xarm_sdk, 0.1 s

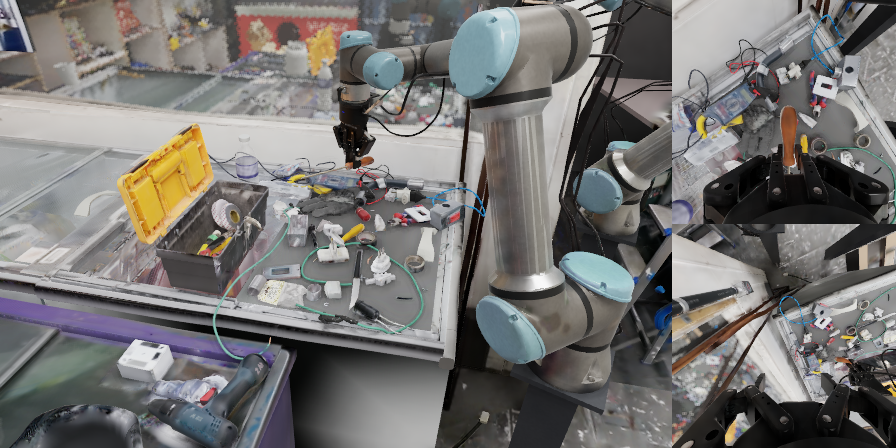R 379 -231 418, 50 0 -87, 2 100 1, 88. L 613 82 174, 0 0 -100, -97 26 0, 23. Camera 26 1079 708, 46 -71 -53, -84 -54 0
right.set_servo_cartesian([378.7, -230.8, 418.0, 179.3, 30.0, 178.5])
right.set_gripper_position(850)
left.set_servo_cartesian([613.2, 82.4, 174.1, -179.9, 0.0, -104.9])
left.set_gripper_position(223)

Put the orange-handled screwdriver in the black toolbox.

left.set_servo_cartesian([630.1, 100.3, 173.0, -180.0, 0.1, -91.8])
left.set_gripper_position(0)
